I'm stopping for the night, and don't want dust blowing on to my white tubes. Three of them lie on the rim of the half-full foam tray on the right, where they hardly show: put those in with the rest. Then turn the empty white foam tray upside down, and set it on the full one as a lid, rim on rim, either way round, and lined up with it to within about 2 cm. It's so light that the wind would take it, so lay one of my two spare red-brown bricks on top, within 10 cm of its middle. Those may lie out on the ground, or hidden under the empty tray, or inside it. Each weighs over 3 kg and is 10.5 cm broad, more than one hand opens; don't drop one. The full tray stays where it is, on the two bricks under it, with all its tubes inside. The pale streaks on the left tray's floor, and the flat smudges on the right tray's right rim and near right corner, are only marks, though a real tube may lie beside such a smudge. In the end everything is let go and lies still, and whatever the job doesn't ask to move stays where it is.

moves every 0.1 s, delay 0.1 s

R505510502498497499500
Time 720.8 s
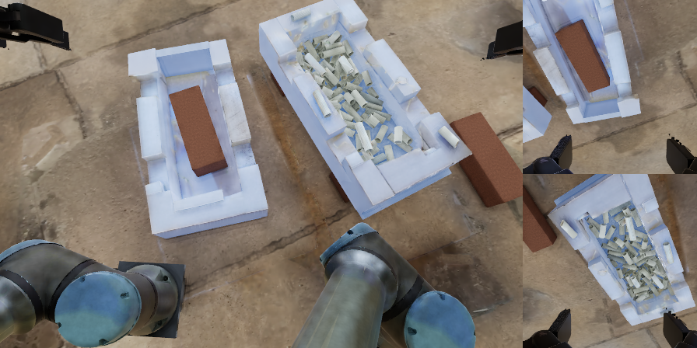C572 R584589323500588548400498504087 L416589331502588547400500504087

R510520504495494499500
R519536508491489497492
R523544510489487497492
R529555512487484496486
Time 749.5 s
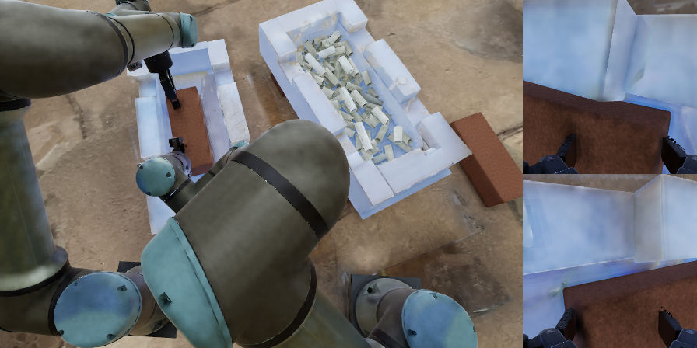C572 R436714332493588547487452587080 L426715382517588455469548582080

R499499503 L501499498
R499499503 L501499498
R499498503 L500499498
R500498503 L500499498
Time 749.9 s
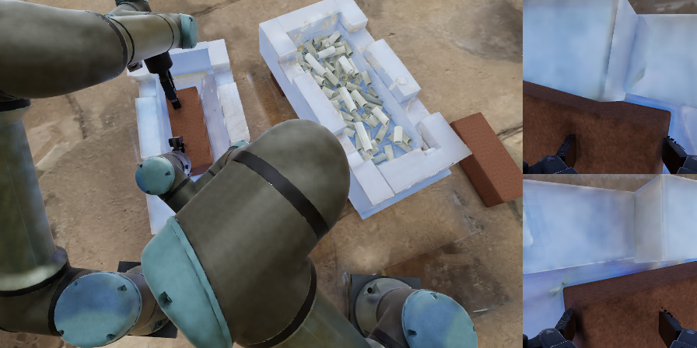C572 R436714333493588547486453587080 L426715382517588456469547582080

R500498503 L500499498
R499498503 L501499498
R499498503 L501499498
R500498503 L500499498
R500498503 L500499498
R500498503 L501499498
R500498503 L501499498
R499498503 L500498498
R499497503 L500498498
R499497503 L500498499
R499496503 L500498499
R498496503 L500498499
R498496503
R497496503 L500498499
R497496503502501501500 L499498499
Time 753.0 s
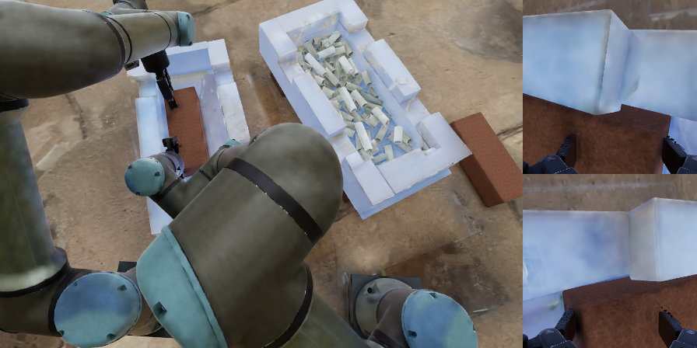C572 R432714332494588547488453587080 L423715382516588455471548583080

R496499502 L497500497
R496499502 L497500497
R496498502501501501500 L496500497
R496498501 L496500497
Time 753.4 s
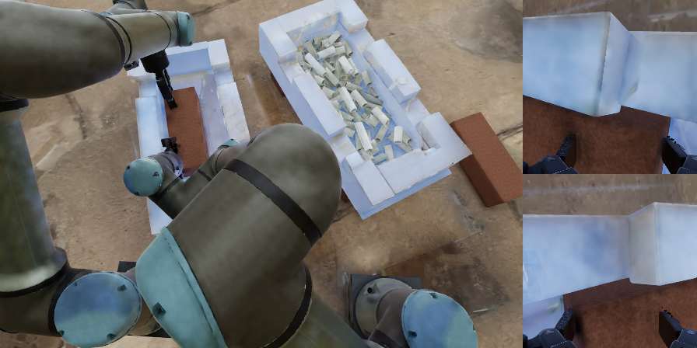C572 R432714332494588547488453587080 L423715382516588455471548583080

R494498503 L496500497500501500500
R497499502 L497500497
R496498503 L497500497
R498498502 L498500497
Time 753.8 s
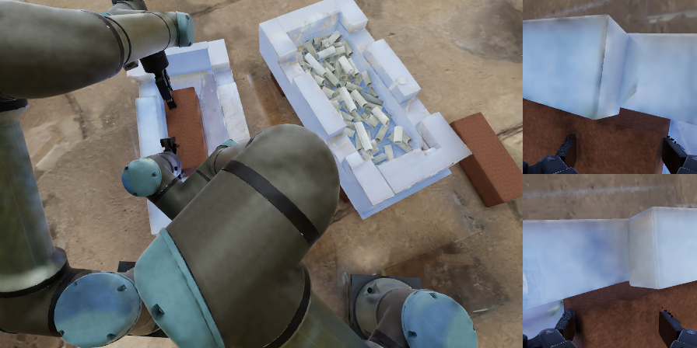C572 R431714332494588547489452587081 L422715382515588455472547584080

R498498502 L498499497
R498498502 L498499497
R498498502 L498499497
R498498502 L497500497
R498498502 L498500497
R498498502 L498500497
R498498502 L498500497
R498498502 L498500497
R498498502 L498500497
R498498502 L498499498
R498498503 L498499498
R499497503 L498499498
R499497503 L499498498
R499497503 L499498499
R499497503 L499498499
R500496503 L500497499
R500494503 L501497499
R501493503 L501496499
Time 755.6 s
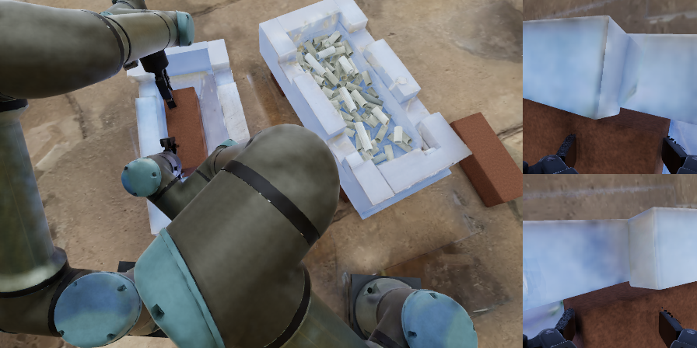C572 R430714332494588547489453587080 L422714382515588455472547583080

R502493504 L502495499
R502494504 L502494499
R502494504 L503494499
R502493504 L503494500
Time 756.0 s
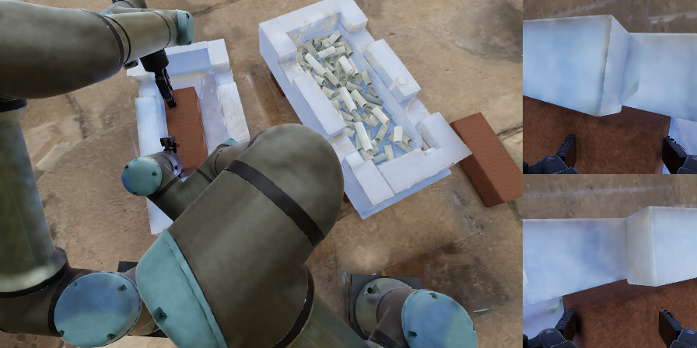C572 R431712332494588547489453587080 L423713382515588455472547583080

R502493504 L503495500
R503492504 L503494500
R503492504 L504494500
R504491505 L504493500
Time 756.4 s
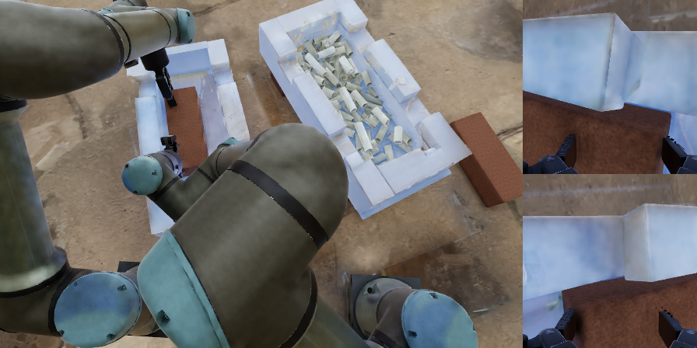C572 R432711332494588547489453587080 L423712382515588455472548583080

R503492505 L504493500
R504492505 L505493500
R504492505 L505493500
R504491505 L505493500
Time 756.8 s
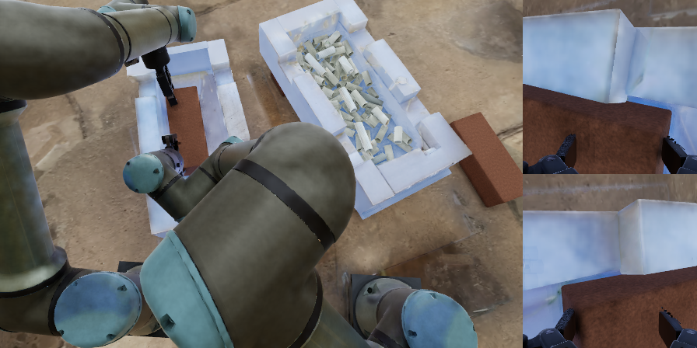C572 R433709333494588547489453587080 L424711382515588455472547583080

R504492504 L505493500
R504492504 L505493500
R504492504 L505493500
R505491505 L506492500
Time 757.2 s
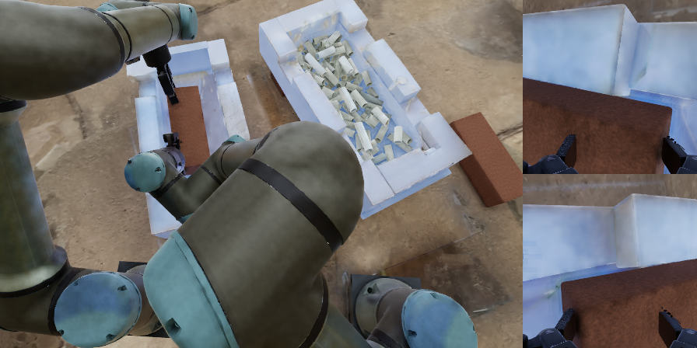C572 R435708333494588547489453587080 L426709383515588455472547583080

R506491505 L507492500
R507491505 L507492501
R507491505 L507492501
R507491505 L508492501
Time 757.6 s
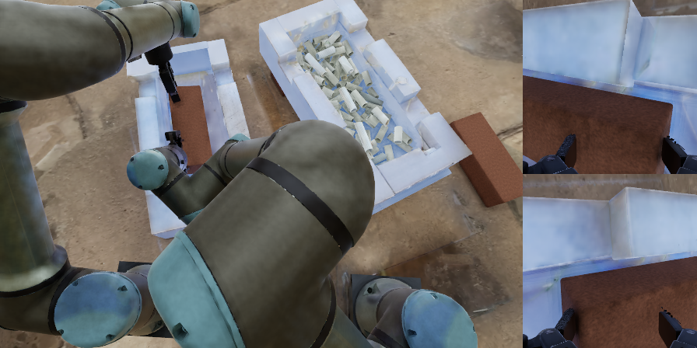C572 R437706333494588547489453587080 L428707383515588455472548583080

R507491505 L508492501
R507492505 L508493501
R507492505 L508493501
R507492505 L509493501
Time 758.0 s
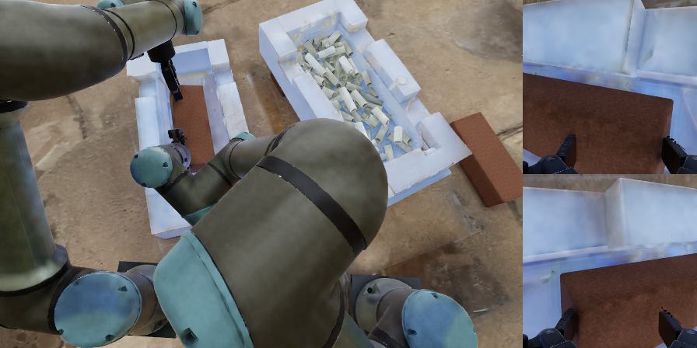C572 R439704334494588547489453587080 L430705384515588455472548583080

R508492505 L509493501
R508493505 L509493500
R508493505 L509494500
R508494505 L509494500
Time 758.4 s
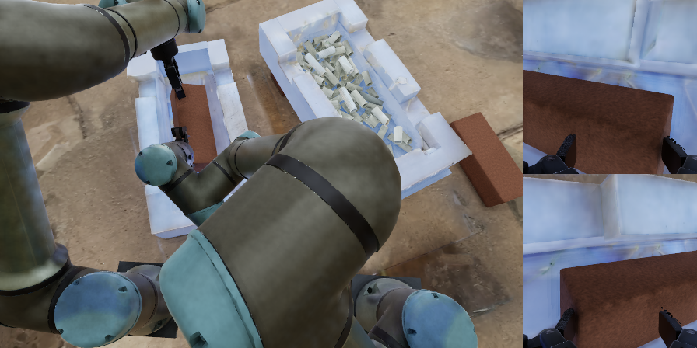C572 R442702335494588547489453587080 L433704384515588455472547584081

R509494505 L509494501
R509494505 L509494501
R509494505 L509495501
R509495505 L509496500
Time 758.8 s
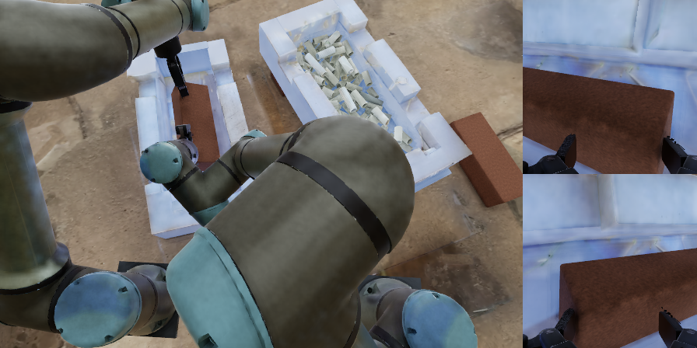C572 R444701335494588547489453587080 L435703385515588455472547583080

R509495505 L509496500
R509495505 L510496501
R509495505 L510496501
R510496505 L511496501
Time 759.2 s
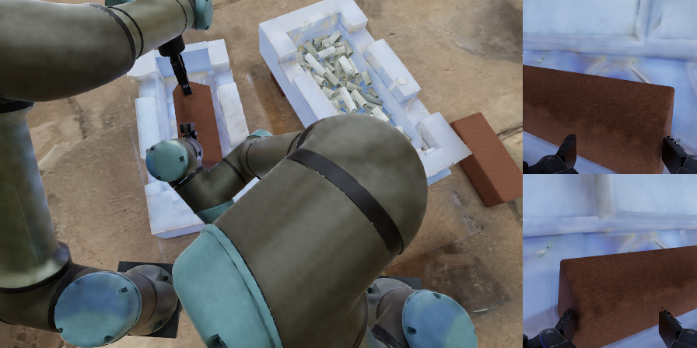C572 R448700336494588547489452587080 L438702386515588455472547584080

R511496505 L511497501
R512497505 L512498501
R512497505 L512499501
R512498505 L512500501
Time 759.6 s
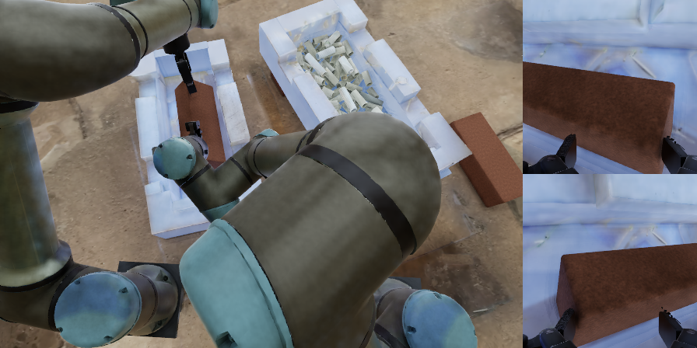C572 R451699337494588547489452587080 L442701386515588455472547584080

R512498505 L512500501
R512499505 L511501500
R512499505 L511501500
R512500505 L511502500
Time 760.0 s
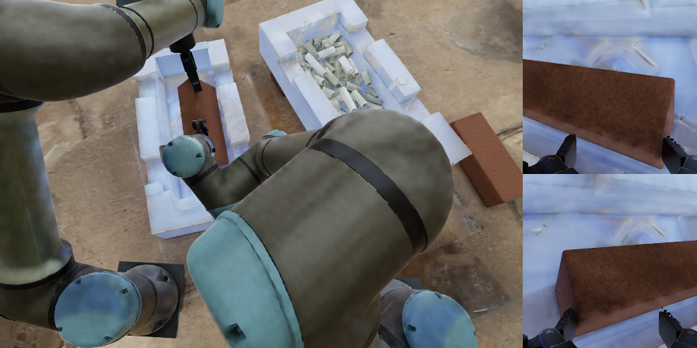C572 R456699338494588547489452587080 L446701387515588455472547584080

R511500505 L511502500
R507499504 L507502500
R507499503 L507502500
R508500505 L507503499
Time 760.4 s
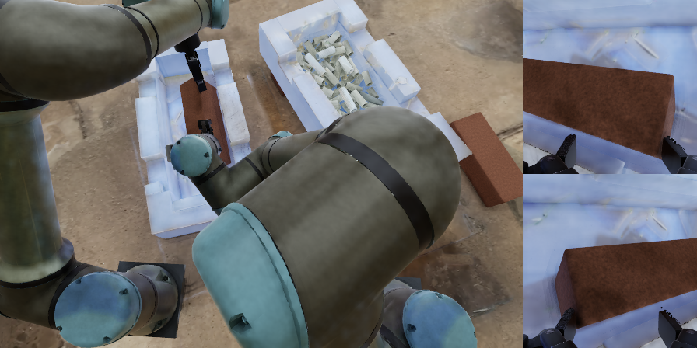C572 R458700338494588547489452587080 L449701388515588455472547584080

R509500506 L508503499
R506500504 L507502499
R506501504 L507502499
R506501504 L507503499
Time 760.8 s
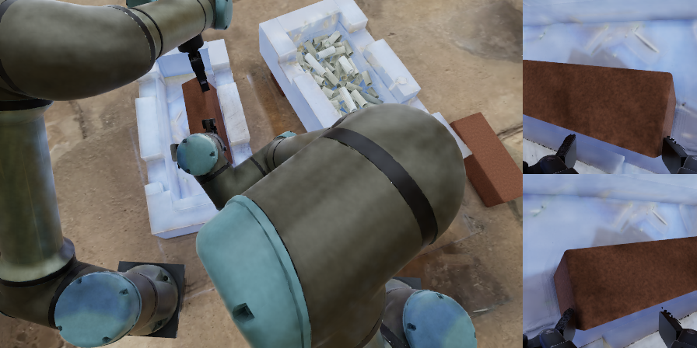C572 R461701339494588547489452587080 L451702388515588455472547584081

R504500503 L506503499
R504500503 L506502499
R503500503 L505502499
R503501503 L505502499
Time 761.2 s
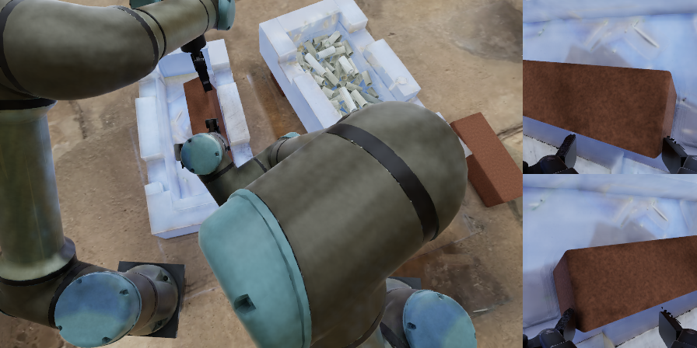C572 R463701340494588547489452587080 L453702389515588455472547584080

R503501502 L505502499
R503500502 L505502498
R502500502 L504502498
R501500502 L503502498
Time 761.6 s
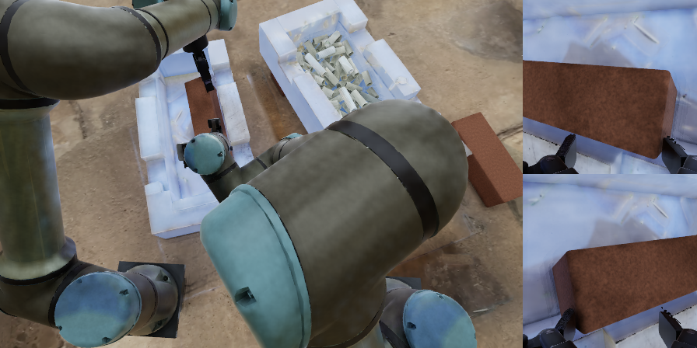C572 R464701340494588547489452587080 L454703389515588456472547584080

R501500502 L503502498
R502500502 L504502498
R502501502 L504502499
R502501502 L503502499
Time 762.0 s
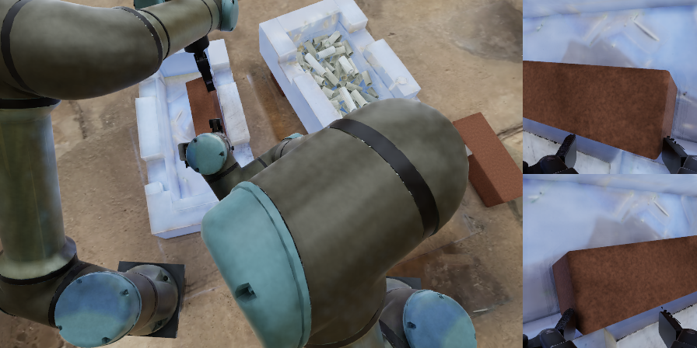C572 R465702340494588547489452587080 L455703389515588455472547584080

R502501502 L503502499
R502500502 L503501498
R502500502 L503502498
R502501502 L503502498
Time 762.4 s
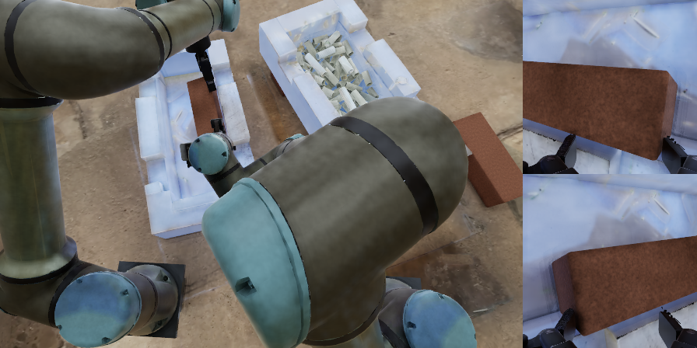C572 R466702340494588547489452587080 L455704389515588455472547584080

R501501502 L503502498
L502501498
L501500498
L501500498
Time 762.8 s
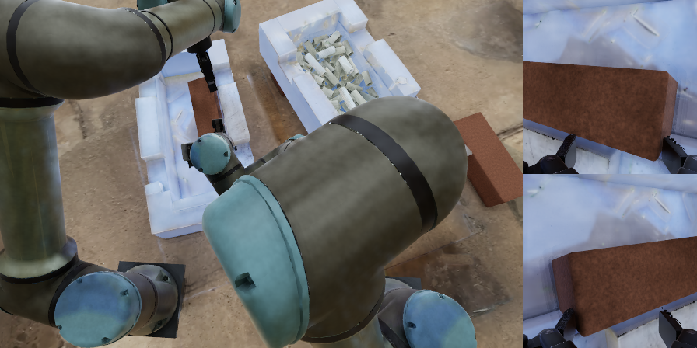C572 R466703340494588547489452587080 L456704390515588455472547584080

L501500498
L501500498
L501500498
L501500498
L501500498
L501500498
L501500498
L501500498
L501500498
R500499500 L500500499
R500499498 L500499500
R501500497 L499499501
R501500496 L498499502
R495504495 L491502501
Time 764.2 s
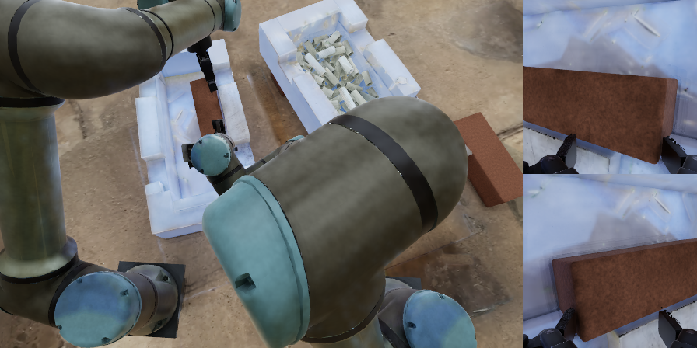C572 R467703340494588548489452587080 L456704390515588455472548583080

R488506495 L485505499
R482509495 L479507496
R482510495 L479507495
R483510495 L479507495
